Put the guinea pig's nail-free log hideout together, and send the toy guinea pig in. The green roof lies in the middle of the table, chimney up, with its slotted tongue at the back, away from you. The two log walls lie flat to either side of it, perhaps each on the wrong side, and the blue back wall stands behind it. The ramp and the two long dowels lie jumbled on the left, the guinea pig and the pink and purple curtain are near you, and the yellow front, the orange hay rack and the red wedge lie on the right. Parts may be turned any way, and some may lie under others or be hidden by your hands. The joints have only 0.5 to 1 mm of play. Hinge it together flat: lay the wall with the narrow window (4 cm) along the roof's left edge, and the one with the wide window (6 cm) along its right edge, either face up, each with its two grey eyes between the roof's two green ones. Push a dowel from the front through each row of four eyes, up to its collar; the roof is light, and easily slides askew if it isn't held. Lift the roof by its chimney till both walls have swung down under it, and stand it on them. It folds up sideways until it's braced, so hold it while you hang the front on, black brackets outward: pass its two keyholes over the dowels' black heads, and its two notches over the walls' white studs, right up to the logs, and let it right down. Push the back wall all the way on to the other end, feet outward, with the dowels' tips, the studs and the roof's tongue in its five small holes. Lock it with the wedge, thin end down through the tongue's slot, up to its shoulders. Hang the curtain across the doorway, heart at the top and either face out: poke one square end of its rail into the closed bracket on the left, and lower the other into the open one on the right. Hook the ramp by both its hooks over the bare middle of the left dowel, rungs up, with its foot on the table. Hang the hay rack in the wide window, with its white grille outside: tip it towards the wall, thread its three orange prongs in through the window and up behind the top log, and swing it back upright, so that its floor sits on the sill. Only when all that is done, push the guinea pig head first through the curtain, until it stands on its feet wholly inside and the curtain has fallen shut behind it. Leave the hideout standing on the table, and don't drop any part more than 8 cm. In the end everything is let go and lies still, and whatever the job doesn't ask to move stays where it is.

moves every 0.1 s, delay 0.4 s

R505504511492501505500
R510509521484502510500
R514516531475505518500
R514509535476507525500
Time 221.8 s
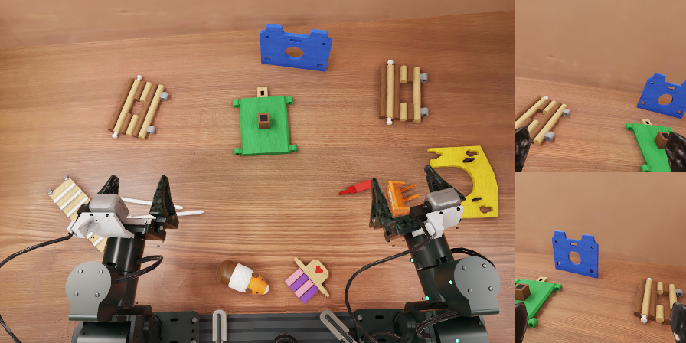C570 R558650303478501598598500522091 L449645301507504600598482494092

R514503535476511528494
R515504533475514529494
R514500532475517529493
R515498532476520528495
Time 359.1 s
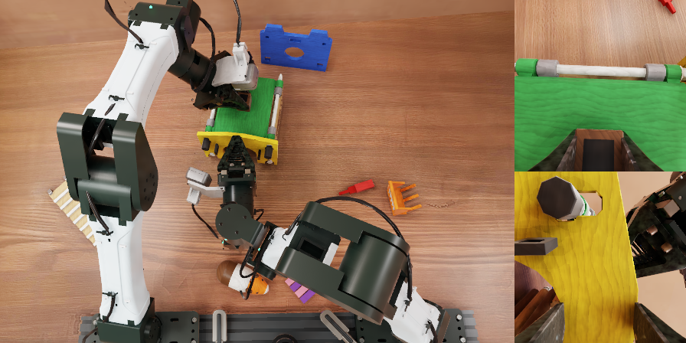C570 R488668327497500600501400500044 L494665347566575491485501401026

R497497500
R497497500
R498497499
R498497499
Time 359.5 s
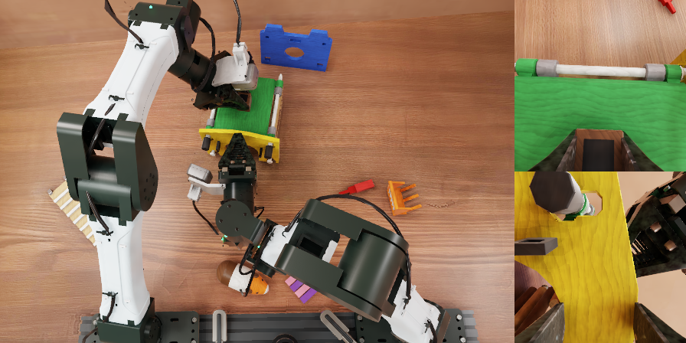C570 R489668328499500600501400500044 L494665347566575491485501401026

R498497499
R498497499
R498498499
R499498499
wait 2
R499499500
R499499499
R499500499
hold
R500501500501501500490
hold
R500503500
R501504500
R501504500
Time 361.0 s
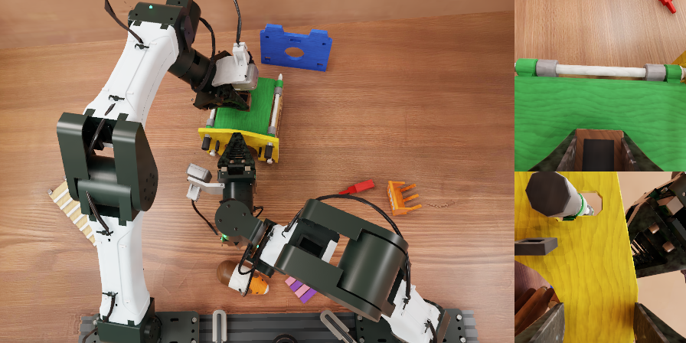C570 R488668328499500600501400500044 L494665347566575491485501401026

R501503500
R500503500
R500503500
R500503500
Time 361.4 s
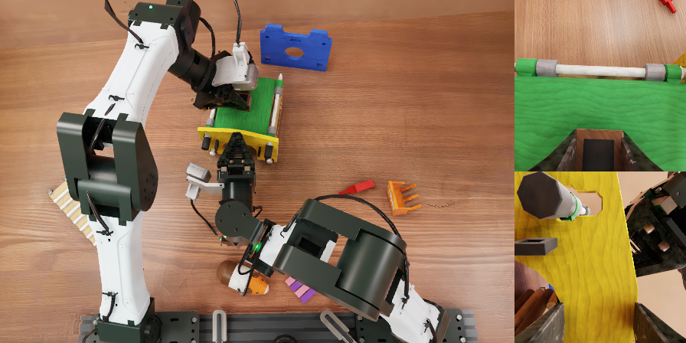C570 R488667328500499600502400499044 L494665347566575491485501401026

R501503499
R501502499
R501502499
R501502500
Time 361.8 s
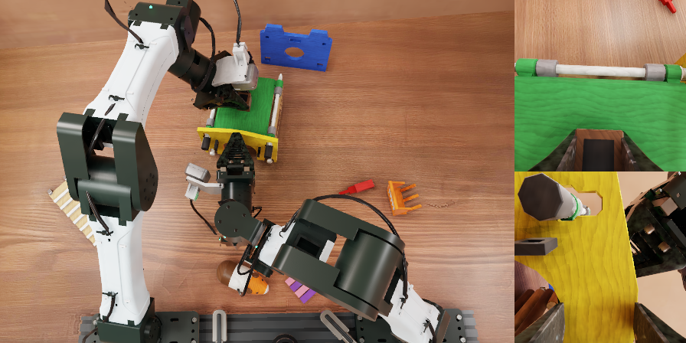C570 R488667328500499600502400499044 L494665347566575491485501401026

R501502500
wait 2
R500502499
R500504499
R501506500
R501508500
R500506500
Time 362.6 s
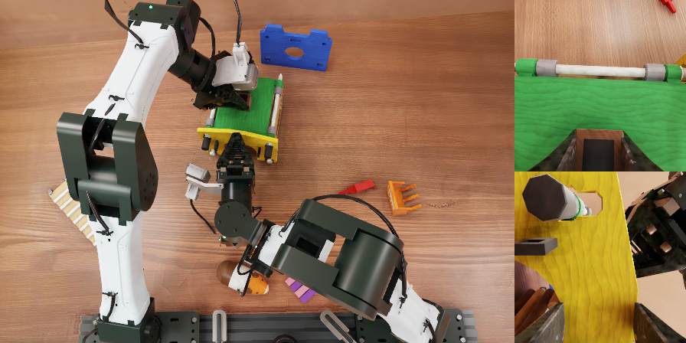C570 R488668328500499600502400499044 L494665347566575491485501401026

R500506500
R500508500
R500506500
R500505500
